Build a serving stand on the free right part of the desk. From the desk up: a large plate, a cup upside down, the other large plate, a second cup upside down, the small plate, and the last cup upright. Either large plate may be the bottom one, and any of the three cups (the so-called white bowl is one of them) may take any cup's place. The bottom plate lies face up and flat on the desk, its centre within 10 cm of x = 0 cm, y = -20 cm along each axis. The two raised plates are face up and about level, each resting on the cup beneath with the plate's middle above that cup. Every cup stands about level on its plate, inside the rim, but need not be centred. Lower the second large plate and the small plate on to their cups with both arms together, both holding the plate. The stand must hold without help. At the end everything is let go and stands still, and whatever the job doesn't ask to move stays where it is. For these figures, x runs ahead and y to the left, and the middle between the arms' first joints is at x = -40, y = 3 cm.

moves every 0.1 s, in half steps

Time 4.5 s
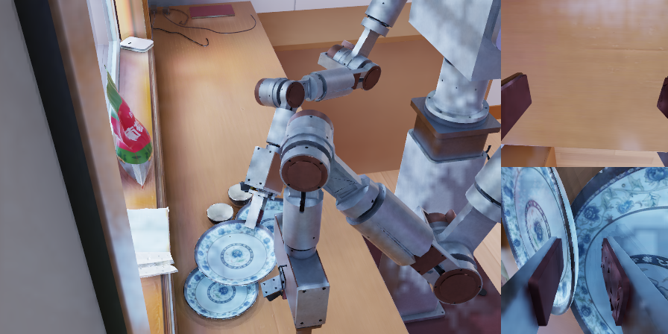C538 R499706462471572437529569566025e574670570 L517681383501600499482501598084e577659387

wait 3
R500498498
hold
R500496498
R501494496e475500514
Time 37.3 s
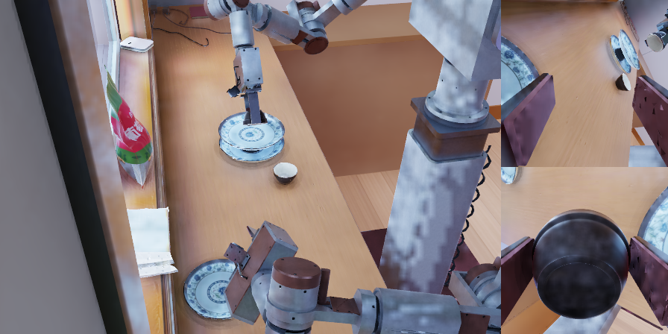C538 R501678522513579441486561578059e543663609 L496686431479538590549424543051e593658365

R492524580556500514490 L477550400480470442488
R492524580556500514490 L479552403481468446486
R492526580555502512490 L479552405481466448489
R494528566547502510490e479486490 L483550426485472459486
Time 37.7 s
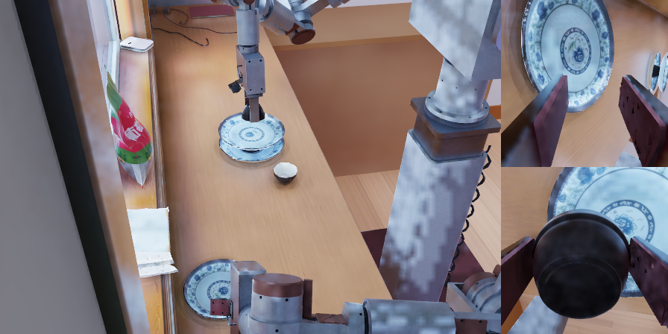C538 R500684540504598480482521596059e534656610 L491698410480559578500420561033e588650356

R495530552537500509490e490494488 L486550443489478472489e479490504
R497524530522500504490 L492536468495486485490e488500512
R498518514510500502490 L498524489497496493493
R499510506 L499514496
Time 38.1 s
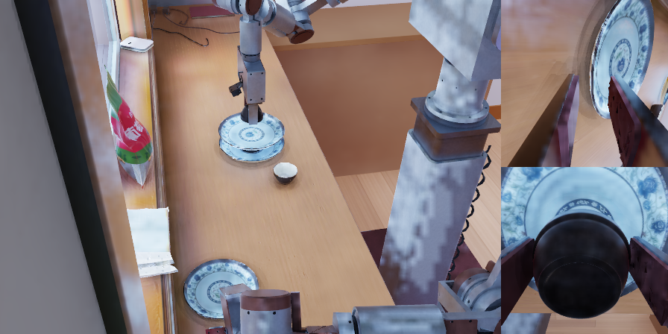C538 R499690548500600499482501598059e533656609 L490706401481567572482426564018e585648357

L498502500
hold
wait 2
R500508500 L499502506
R500516498 L496504509
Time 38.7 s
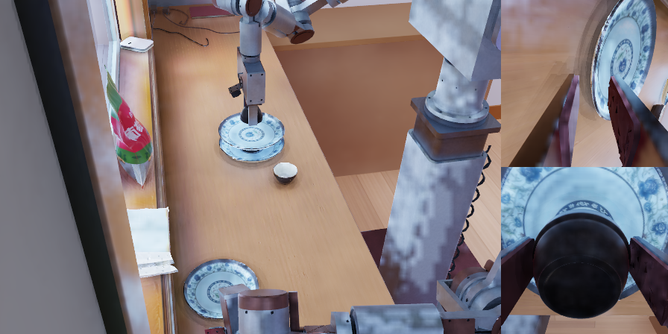C538 R498691547499600499482501598059e533656609 L490707402482567572482426565018e584648357

R500534498 L495512517
R500548500 L491516525
R502546500 L494516523
R500540500 L494516519
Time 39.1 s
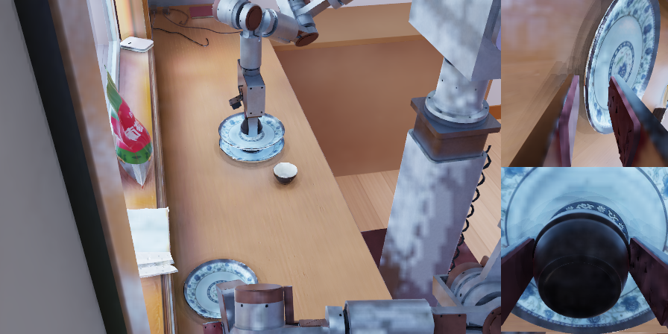C538 R498700547499600498482501598059e536658611 L488710406482567572482426565018e583649360

R500524500 L496510511
R500510500 L497504506
R500504500
hold
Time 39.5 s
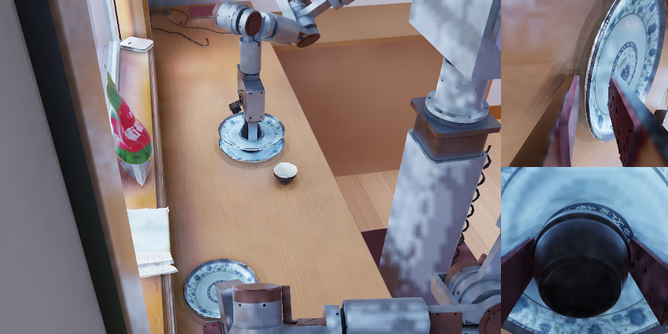C538 R498702547500600499482501598059e537659611 L488711407482567572482426565018e582650361

hold
hold
R500502502500500500517 L500500500500498500482
R500500500500500500517 L500500500502498502482
R500500500500500500508
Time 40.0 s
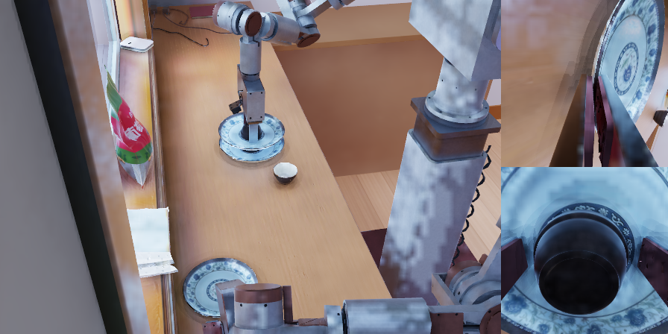C538 R498702547500600499482501598075e537659611 L488711407481567572483426565002e583650361

hold
hold
hold
R500490500 L500490500
R500480500 L502480500
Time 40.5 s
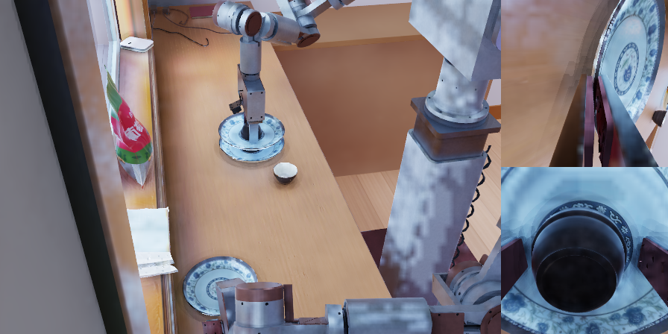C538 R498702547500600499482501598075e537659611 L488710408480567572483425564002e583650361

R499462504496500499500 L501462506
R499444508492500499500 L502446513500502500499
R496442522480500496500 L507448542
R494444533467500494500 L508452567502502500499
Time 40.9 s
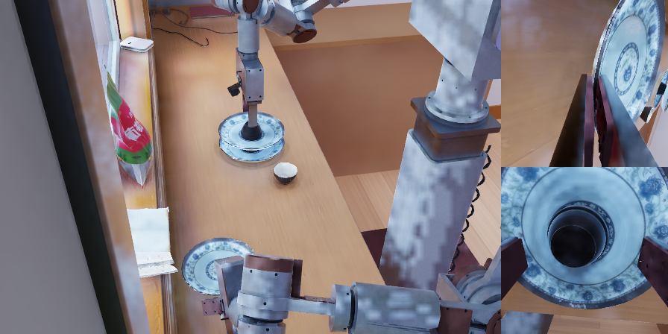C538 R498690550502599487481513597075e536658616 L488699413481566572482425564002e584650360

R490454547453502491490 L510464591502504500499
R488462557445502490490 L513476610
R491466561445502490482 L514478616500504502499e496534556
R491464559443502490485 L513480618e493532564
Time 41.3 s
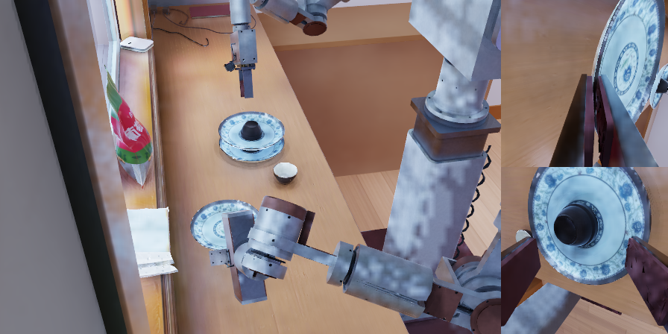C538 R496681561508586449483552584055e547660634 L491693437482566573484425564002e584655369

R490466555449502489480 L513480618500504500499
R493472548455502490484e540510526 L515480619
R494482533469502494480e527508509 L513478618
R499490518483500495485 L513478618500504502499
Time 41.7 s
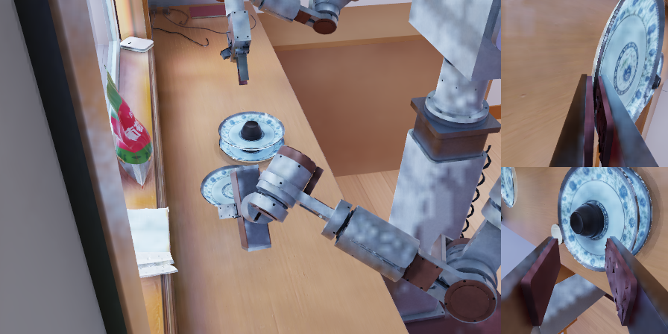C538 R494676570512567427488574566028e555662640 L494689462484567573485425565002e580659382

R499494508492500499494 L513478620e482516580
L511478620502504500499e482514586
L513478620
L513476618500504502499
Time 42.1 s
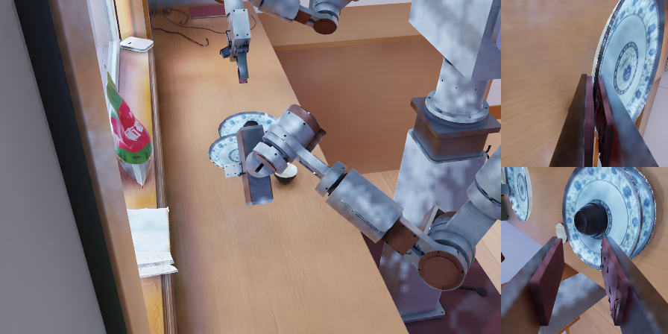C538 R494675571513565425488576564024e555662640 L496684485485566573486425565002e577662396

L515476619
L513476618
L513482618502504500499
L513486618e473480558
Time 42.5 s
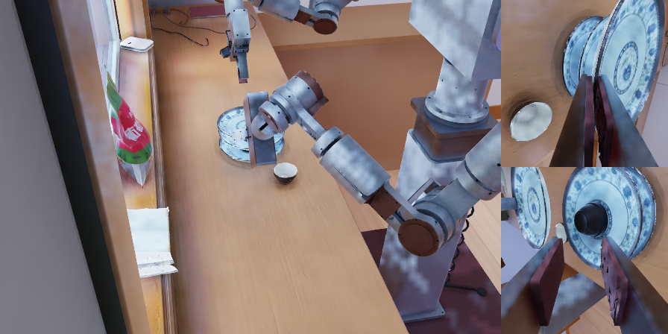C538 R494675571513565425488576564024e555662640 L500680514487566574488425565002e572660414

L511494606e474478542
L512504592
L507506562
L505506538e486488508
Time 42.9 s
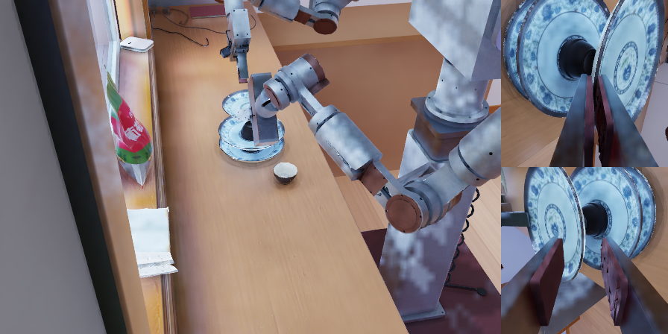C538 R494675571513565425488576564024e555662640 L502680531487566574489425565002e569657423

L503502519e487490494
hold
hold
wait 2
R503506496 L500500498
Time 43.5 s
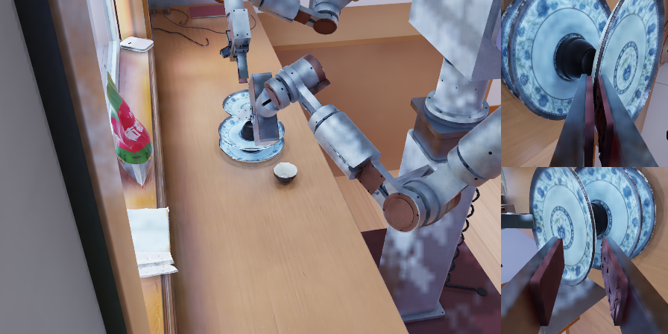C538 R494675571513565425488576564024e555662640 L502681532487566574489425565002e568656422

R504512491 L501500494
R506520481 L501500492502502502499
R507528473 L502502490e494498475
R507526471 L502502490e492496476
